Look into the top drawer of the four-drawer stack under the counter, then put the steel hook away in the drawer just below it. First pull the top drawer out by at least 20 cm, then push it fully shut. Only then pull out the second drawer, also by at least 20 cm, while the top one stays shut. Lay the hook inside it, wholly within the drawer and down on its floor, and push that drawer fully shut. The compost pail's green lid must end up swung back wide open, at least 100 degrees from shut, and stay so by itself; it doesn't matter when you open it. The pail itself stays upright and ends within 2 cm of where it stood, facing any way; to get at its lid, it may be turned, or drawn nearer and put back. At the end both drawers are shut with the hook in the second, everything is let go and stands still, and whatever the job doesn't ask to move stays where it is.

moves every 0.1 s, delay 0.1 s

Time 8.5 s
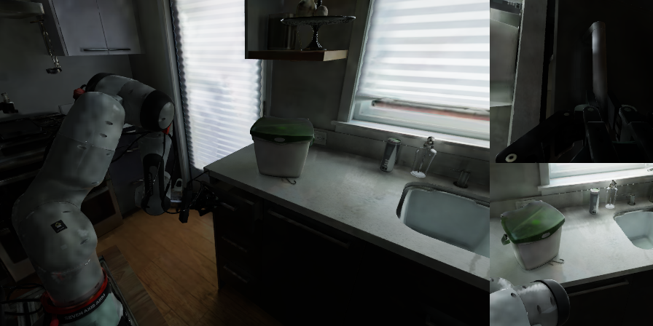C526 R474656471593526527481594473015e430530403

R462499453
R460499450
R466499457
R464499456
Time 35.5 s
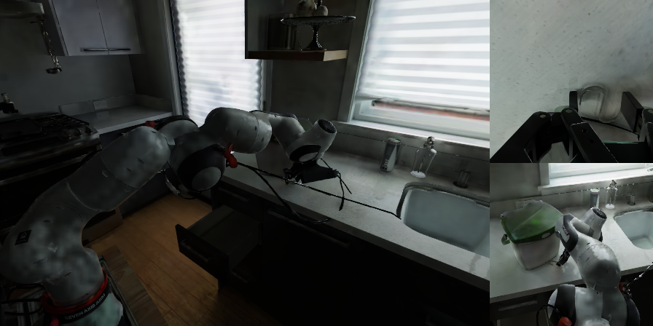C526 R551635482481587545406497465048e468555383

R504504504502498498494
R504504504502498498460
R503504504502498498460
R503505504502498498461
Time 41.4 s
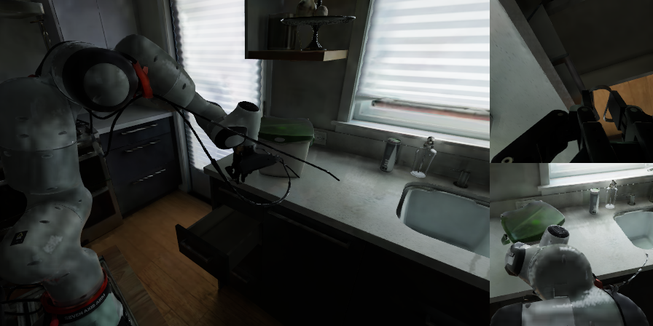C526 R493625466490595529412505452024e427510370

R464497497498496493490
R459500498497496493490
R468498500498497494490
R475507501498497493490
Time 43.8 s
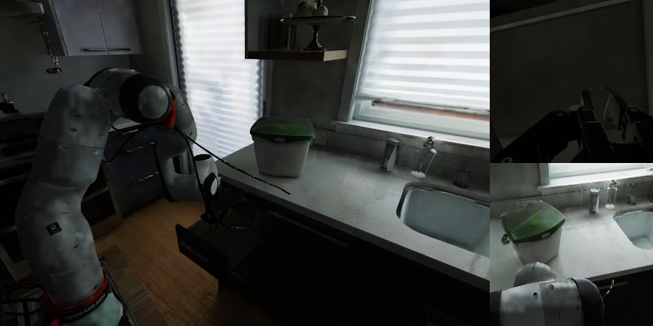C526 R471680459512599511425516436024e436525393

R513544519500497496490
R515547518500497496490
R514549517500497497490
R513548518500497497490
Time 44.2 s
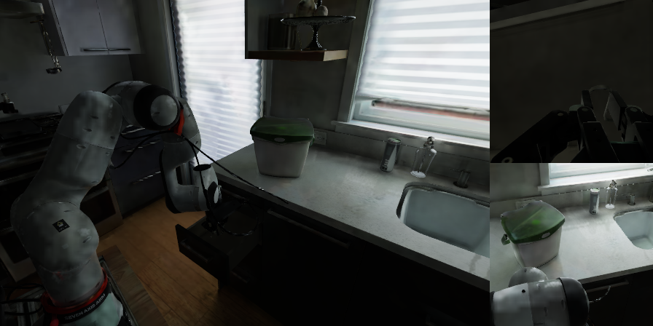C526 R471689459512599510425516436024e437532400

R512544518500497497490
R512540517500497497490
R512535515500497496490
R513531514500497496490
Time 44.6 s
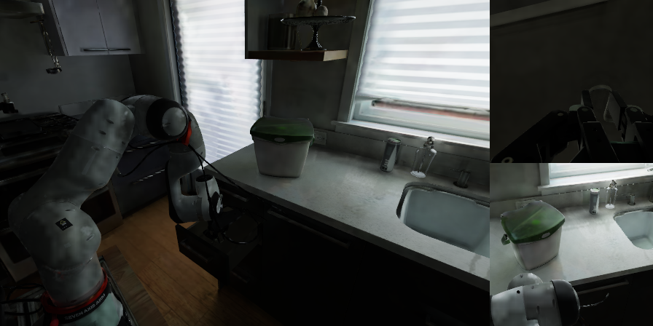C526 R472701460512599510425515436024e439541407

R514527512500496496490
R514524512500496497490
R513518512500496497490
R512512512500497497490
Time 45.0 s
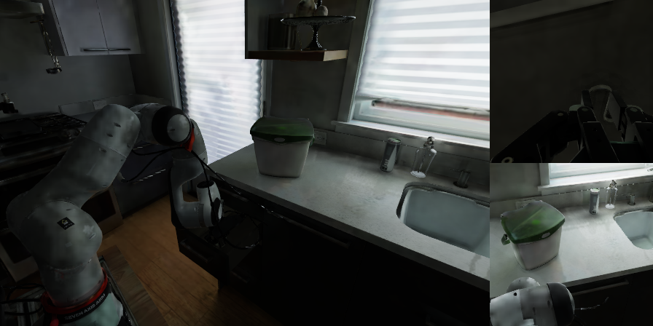C526 R473707460512599510425516436024e440547410

R510509511500497497518
R509509511500497497518
R508509510500496497518
R508508511500496497511
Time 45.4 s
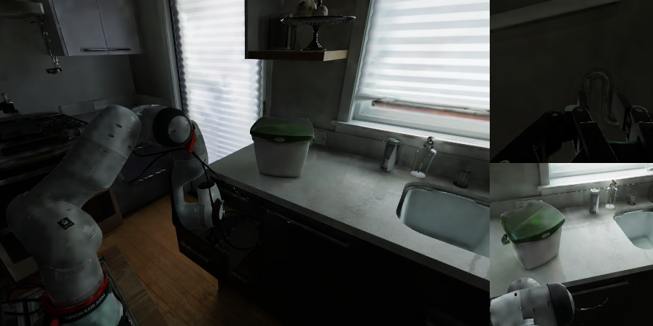C526 R474708460513599510425516436041e440548411

R507507510500497498500
R505504509
R503502505
R502500502
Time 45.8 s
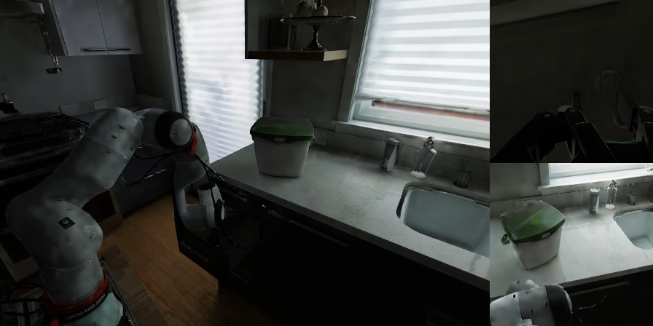C526 R475710463514598511427518434042e440550412

hold
R500498498
R499498497
R499498497
R499482497
R498467496
R489448497495499495472
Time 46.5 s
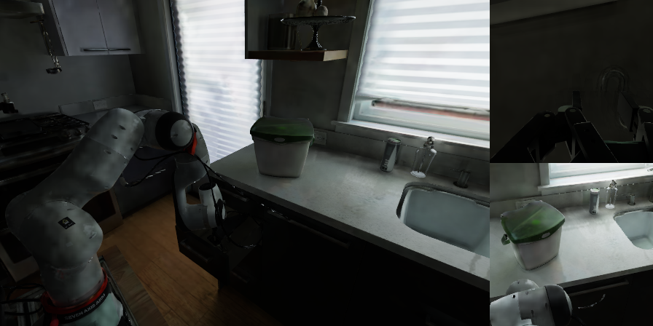C526 R476709464515598511428519434042e438548412

R479434497491499491472
R466429498486498485475
R457430499483497482485
R453433498482497481495
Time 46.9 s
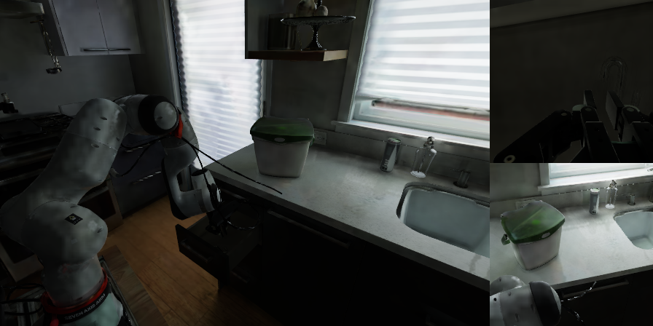C526 R472692466528596501432521429014e425538412

R455438496483497481500
R464446494485498483500
R472453492487498485500
R484469490491499491500
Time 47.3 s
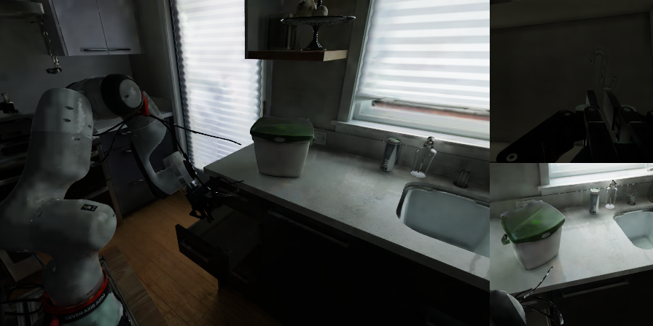C526 R459676468547587487439522424014e406528410

R494482490495500496500
R500492490
R503496491
R501497492
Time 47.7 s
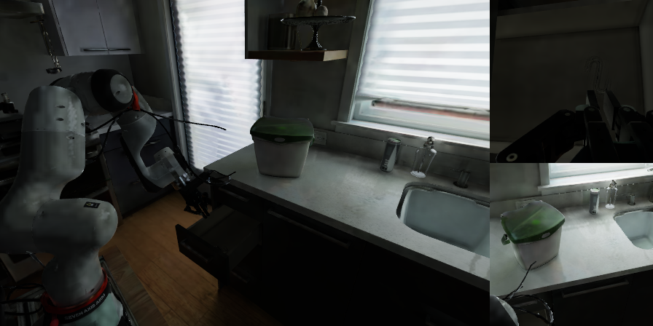C526 R457672468551585485440522423014e402526408

R498497493
R497497494
R497497495
R497497497
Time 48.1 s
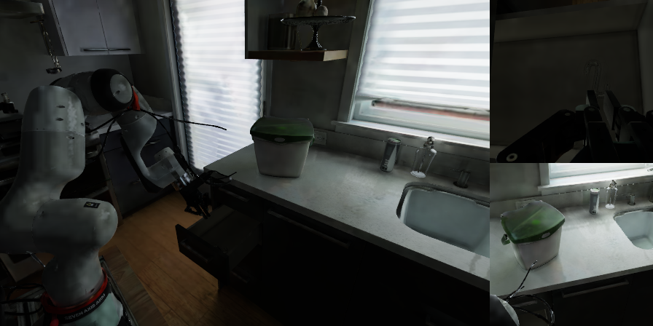C526 R458672466551584484440521423014e402526407

R498498498
R498499499
hold
hold
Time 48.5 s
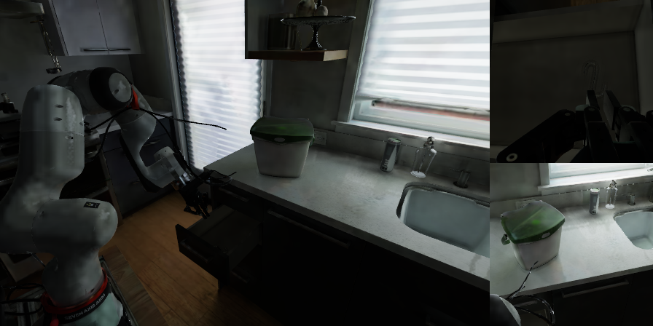C526 R457671466550585484440521423014e403525407

hold
hold
hold
hold
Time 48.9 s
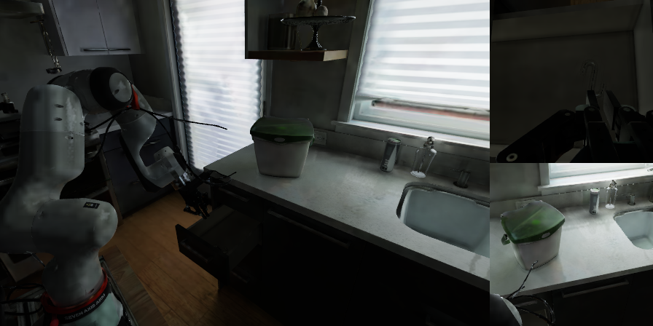C526 R457671466550585484440521423014e403525406

R488501495501500497486
R474501489503501494486
R462501482505502491489
R454500478506503490500
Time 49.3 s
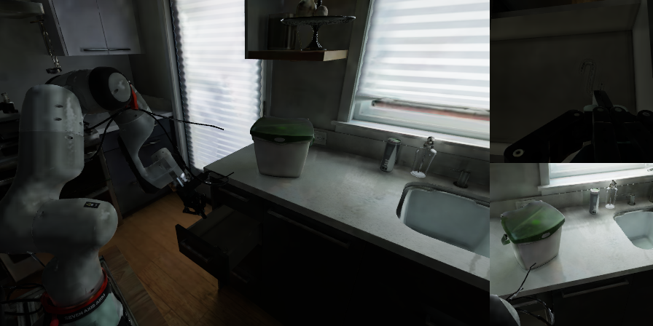C526 R452672464553583485442523422000e400524406

R453499477507503489500
R469497482506503492500
R472496483506503492500
R472496482507504491500
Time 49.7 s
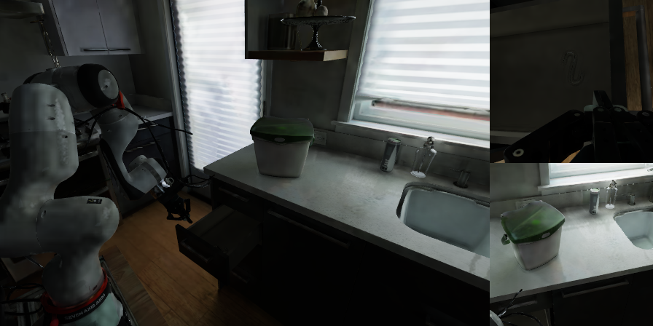C526 R440673458559580488444530423000e394523404

R467496480508504490500
R473496484507503492500
R470500484506503491500
R468503484507503491500
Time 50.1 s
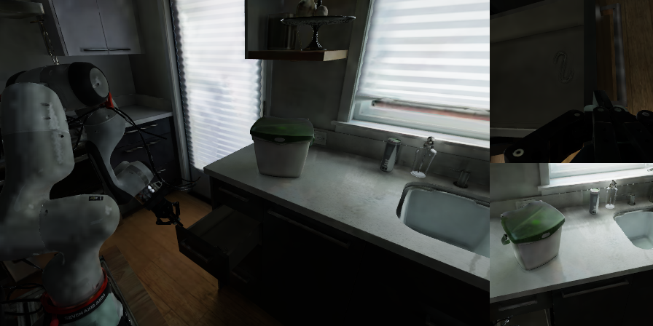C526 R430673452566575491445539426000e387522402

R465506483507504490500
R471520486507503492500
R479534491506502493500
R490539495504502495500
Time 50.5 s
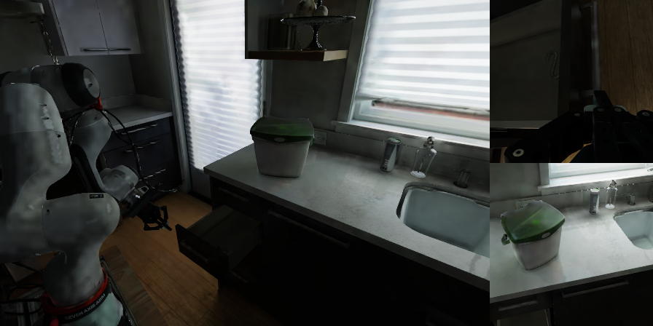C526 R420675448570571493447545429000e382523401

R502545505503502496500
R509549517503502497500
R509541521503502498500
R516532528503502499500
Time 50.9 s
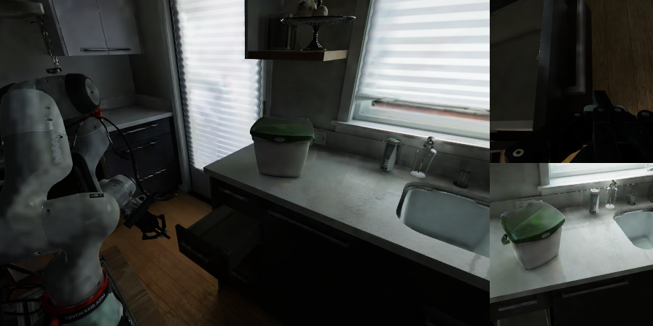C526 R420686447573568492448548429000e377530408

R521523534503501500500
R522516535504501500500
R522512533503500501500
R520511529
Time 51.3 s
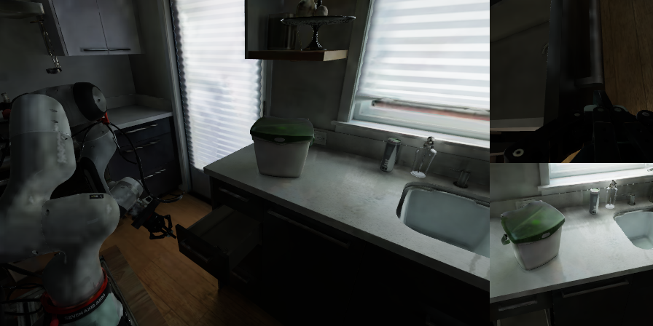C526 R425689454573568493447550431000e378535413

R518511527
R519511528
R520511530
R527511539504499498500
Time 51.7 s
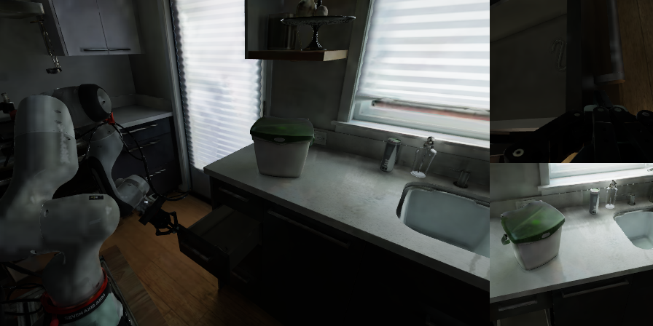C526 R429689459573568493447549431000e380537415

R533512547507499496500
R535512549509498494500
R537512552511498493500
R538513553512498492500
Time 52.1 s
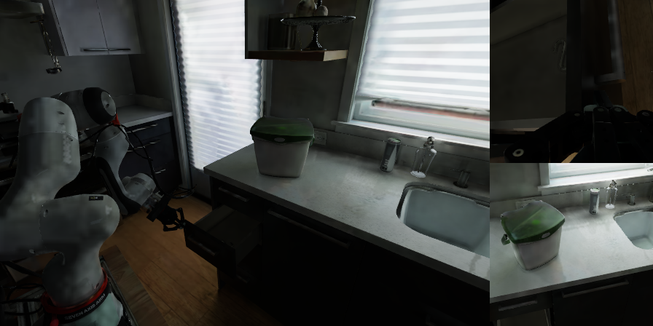C526 R436689468575566496449554433000e381541418

R538513553513499492500
R538513553514499492500
R539514554514499492500
R538514553514498492500
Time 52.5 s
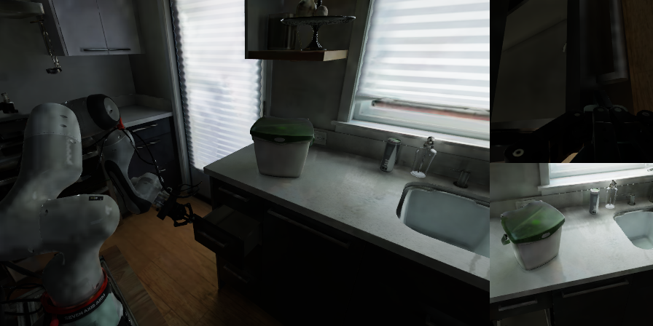C526 R445689480580560503454564439000e381547421

R538514554513498492500
R538514554513497492500
R537514553513497492500
R536514552513497492500
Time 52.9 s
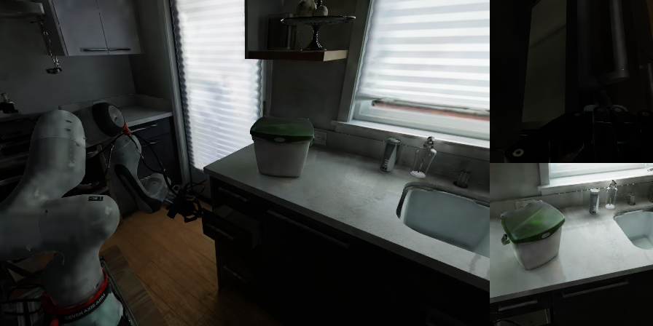C526 R454690491584554509459573446000e382555425

R535514551513497492500
R530513546510497494500
R525512541507497496500
R519511535505497497500
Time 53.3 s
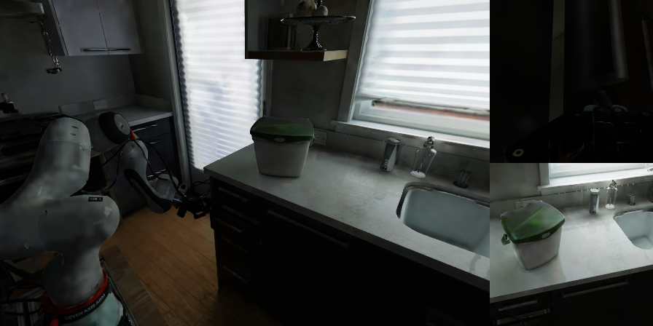C526 R462690500587549513463579452000e384562428

R515510530504497498500
R512510526503497499500
R510510524502497499500
R509510522501497499500
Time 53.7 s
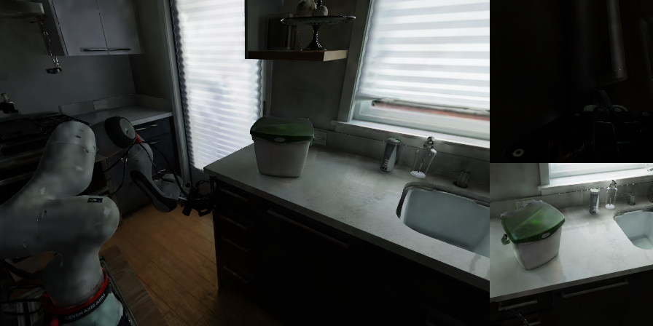C526 R466691506587547514463581455000e387566429

R507510521500497499500
R505510518500497499500
R504510516
R498509509
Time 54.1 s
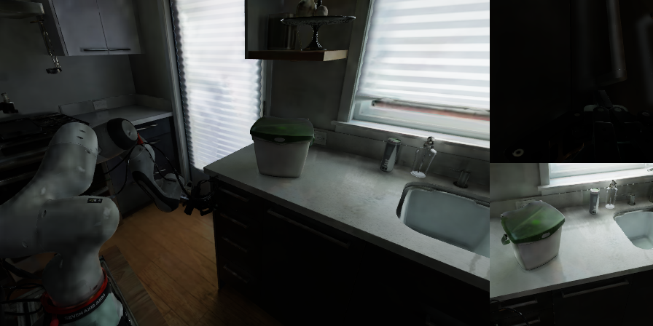C526 R468691508587547514464581455000e387567430

R492509501
R483506490
R474502479
R469498471
R463479462
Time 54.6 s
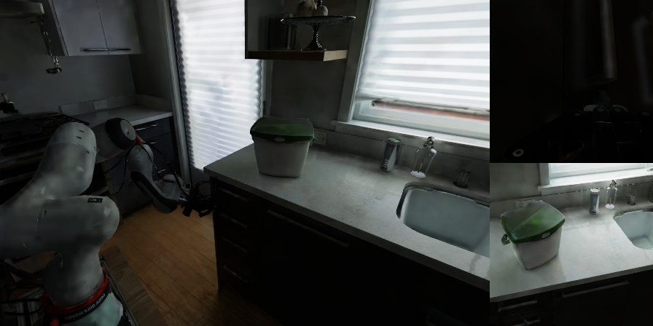C526 R464692504587547515465581453000e385565429

R462461456
R471463464
R481472474
R491484483
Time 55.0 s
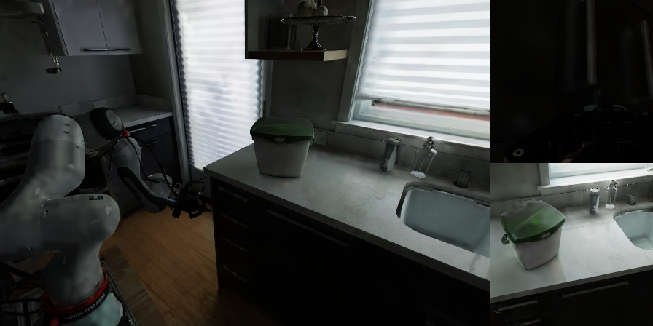C526 R455684496587546516466581453000e379557425

R498493489
R501497493
R500499496
R498499499
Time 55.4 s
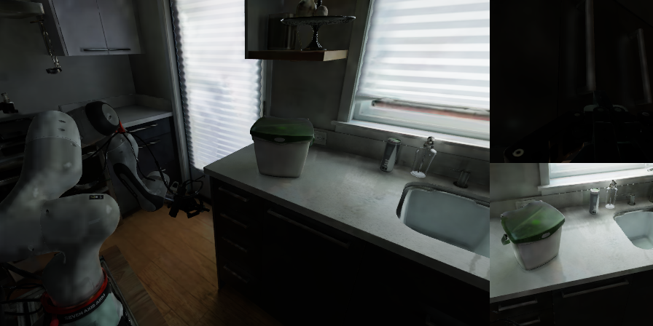C526 R455683493587546515465581453000e378553423

R497499501
R497500502
R499501502
R500502501
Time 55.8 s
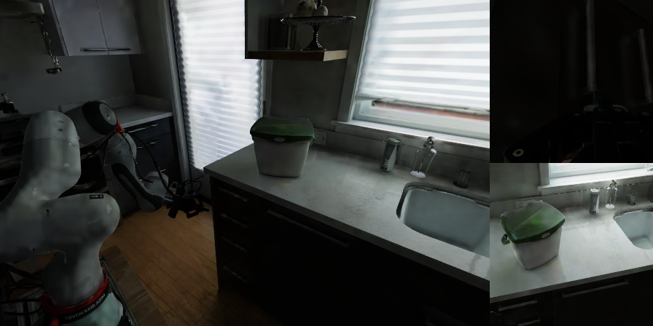C526 R454682493588545517466582454000e377553423

R501502501
R501502501
R501502501
hold
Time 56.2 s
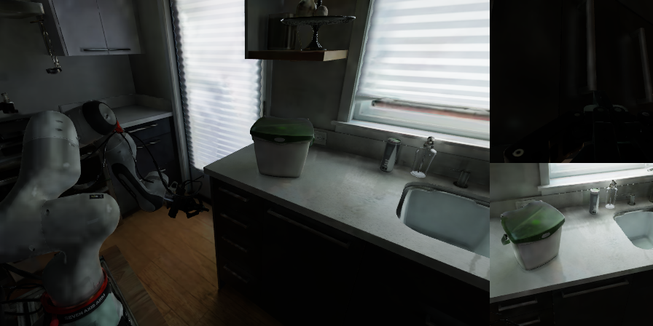C526 R454682493587546517466582454000e377552422

hold
R496489493
R492476487
R495454480503502499500
R500435475505504497500
R510422473508506495500
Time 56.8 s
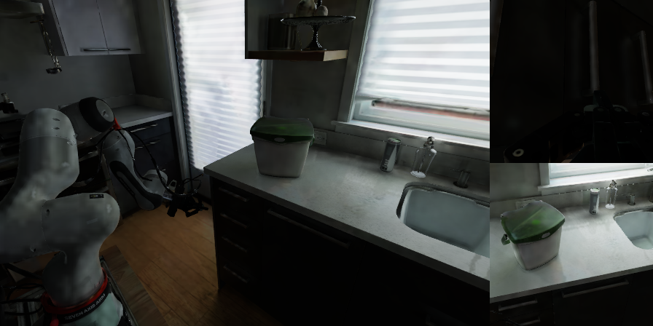C526 R454675491588545517466583456000e377546419

R517418472509507494500
R522418472510508494500
R524419472510508493500
R524420475511508493500
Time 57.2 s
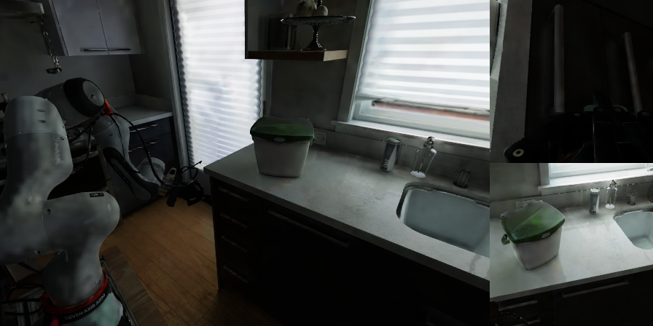C526 R461655486591538516469588465000e379534411

R523421477511508493500
R523421484511508493500
R525421490511508494500
R526422501510507494500
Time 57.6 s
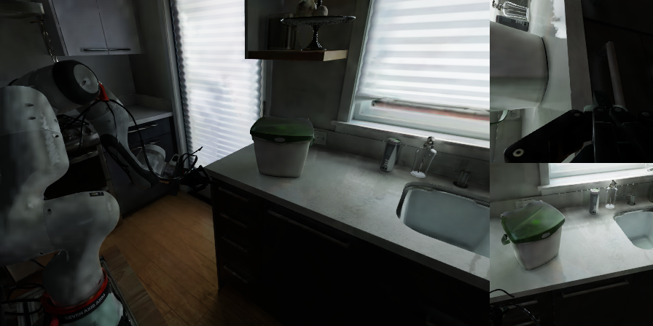C526 R471631481595529512474594479000e385521401

R528424510509507494500
R529427522508506494500
R530429533507506494500
R532432542505505494500
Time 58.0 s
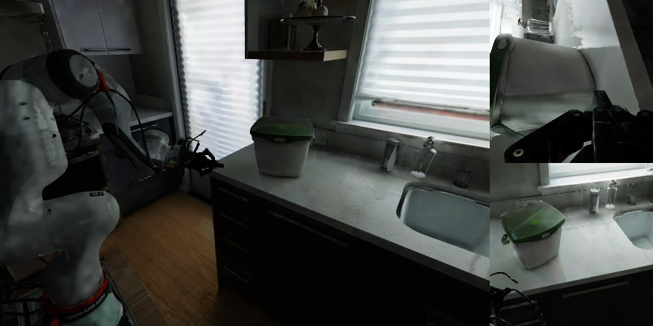C526 R479611486597523509477597492000e390516395

R533435547504506494500
R530444544503506495500
R525453541502506495500
R515472530501505496500
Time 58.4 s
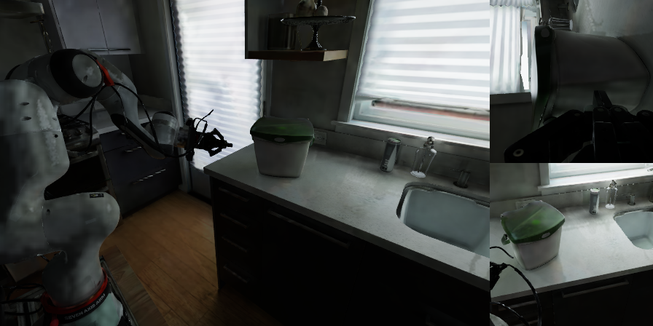C526 R489593497598519507481598499000e392517396

R506487520499504497500
R500498513498503498500
R498500509497502499500
R498500507497502499500
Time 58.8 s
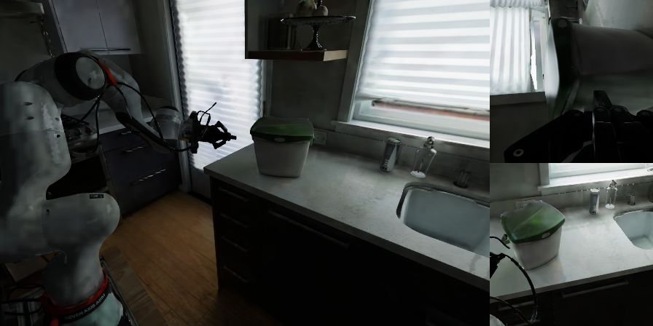C526 R491590501598517507483599501000e392518399

R498498506498503500500
R498497505498502500500
R499498503
hold
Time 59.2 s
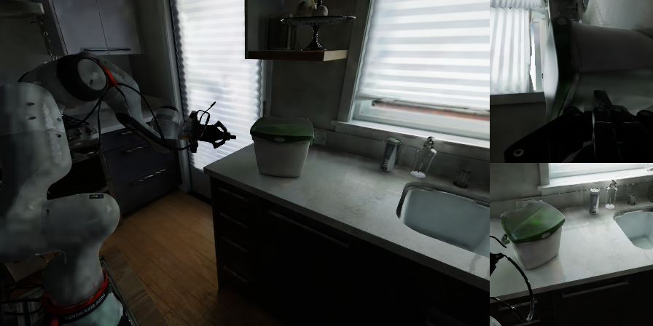C526 R490590502598517505483599499000e392520400

hold
hold
hold
hold
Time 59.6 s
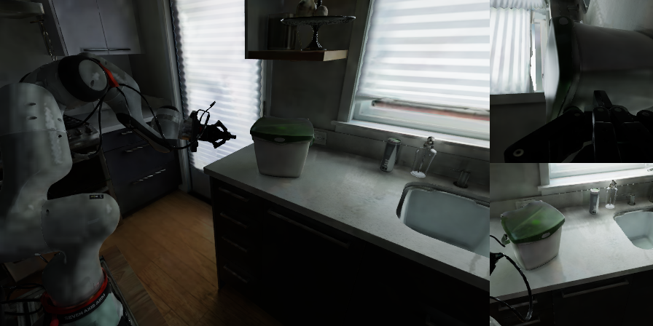C526 R490590502598517504483599499000e392520401

hold
R514500501500501500500
R529501502500502500500
R538502504500503500500
R542503506
R541504508
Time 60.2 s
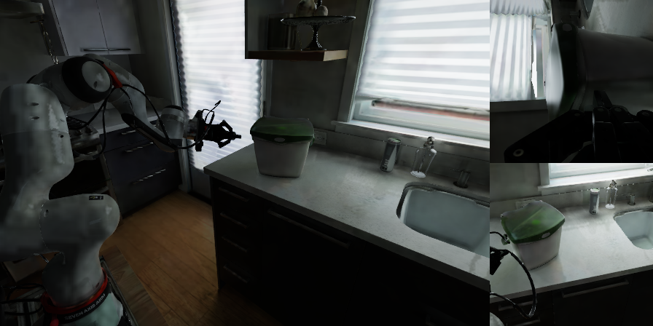C526 R498589501599516501484599499000e394521403

R531504509
R522503509
R511502509
R504502509
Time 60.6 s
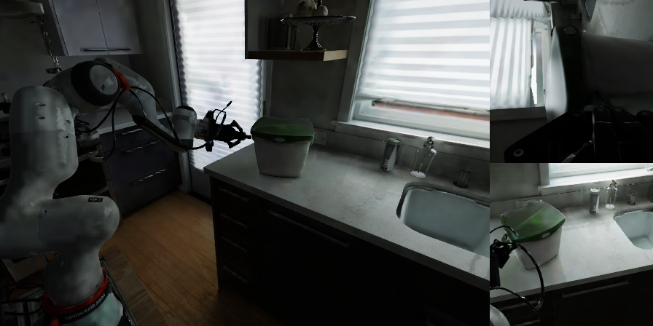C526 R508589501599516499484599499000e397524406

R502499508
R502495506
R502488505
R502482504
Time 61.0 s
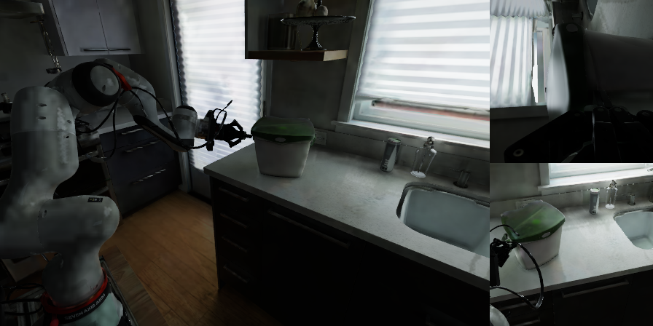C526 R508589503599516500484599499000e397524406

R504474503
R505468500
R511459501
R516453502
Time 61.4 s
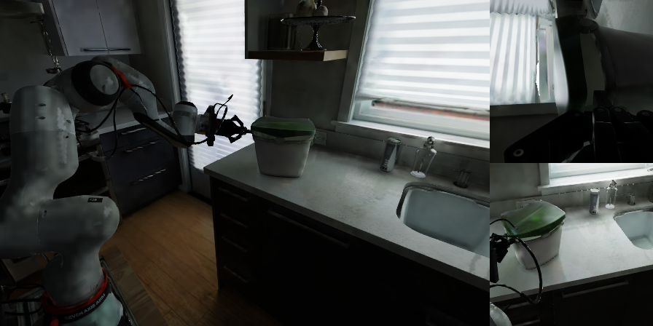C526 R509581504599516500484599499000e399523405

R516446511501497501500
R514443520501494501500
R511444530501490502500
R510446536500487502500
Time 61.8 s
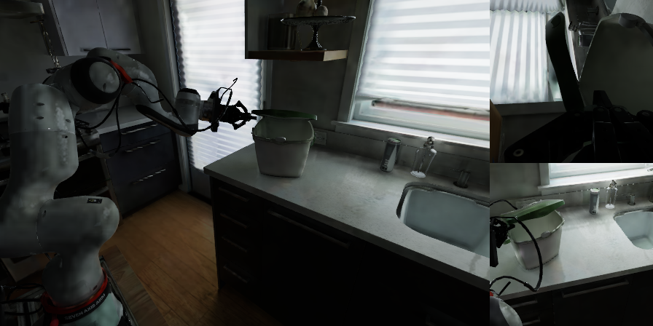C526 R514565509599515503485599499000e401521403

R510451543500485502500
R511456548500484501500
R511466551500486501500
R512475553500487500500
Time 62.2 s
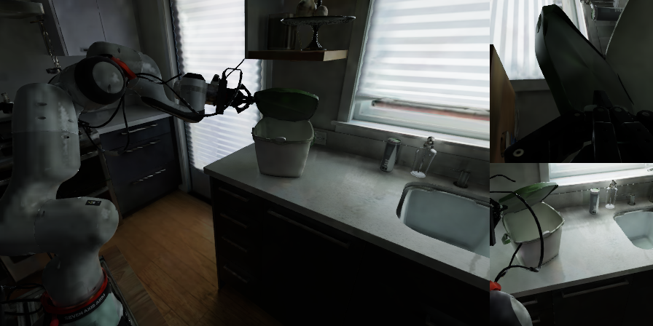C526 R517552518597517515483599497000e405522403

R511485551500489499500
R511493554500491499500
R511497556500493499500
R508499549500494498500
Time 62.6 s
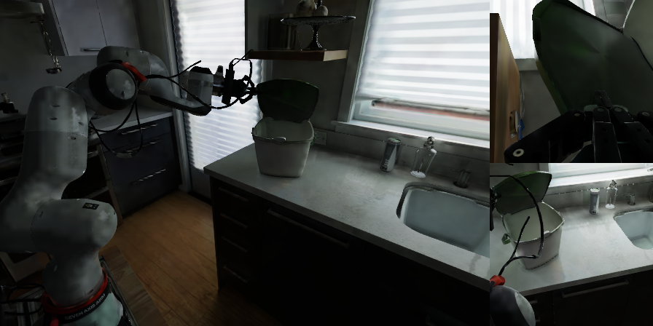C526 R521546531595519523482598496000e411528408

R507501546500495497500
R507503544500496497500
R504502535500497498500
R502501525500497498500
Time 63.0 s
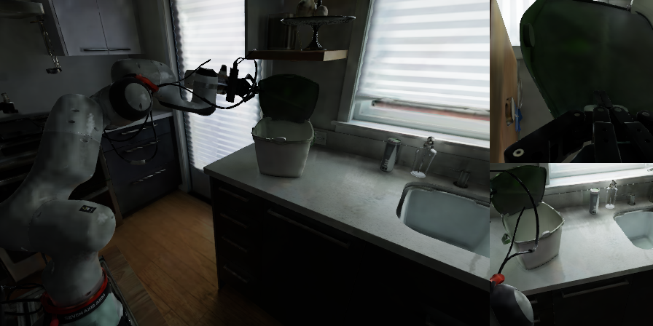C526 R523546541595519525482598495000e415536415

R486500509500498498500
R471498497
R471498495
R461499488500499499540
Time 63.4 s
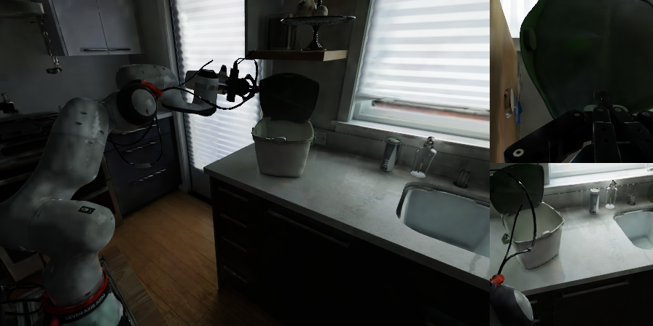C526 R520546544595517527483598495000e415538416

R459501483500500500540
R458503480500500500540
R461505479500500501540
R473506482501500501540
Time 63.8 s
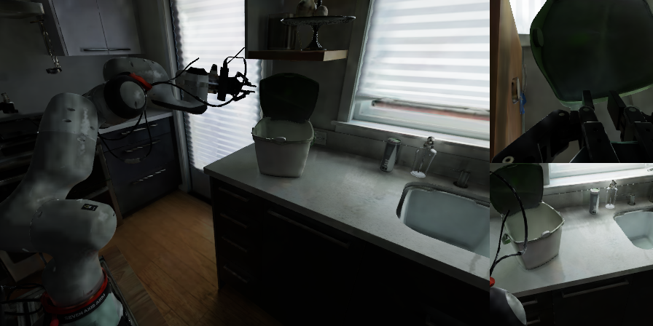C526 R510544542595516527485599494031e409533413

R478507483501500501540
R482506484501500500540
R482505485501499500537
R482504487501499500528
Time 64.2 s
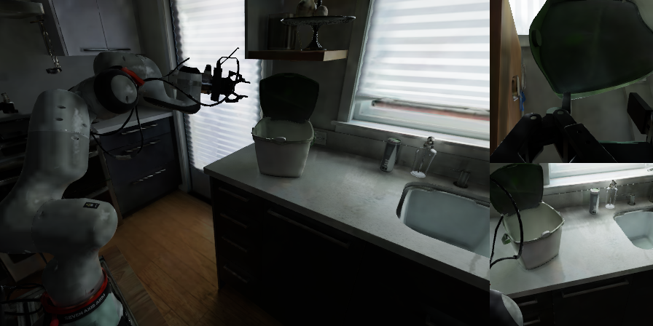C526 R505545540595517526484599494069e406529410

R482504487501499500518
R483503488501500500509
R484503488
R485503489
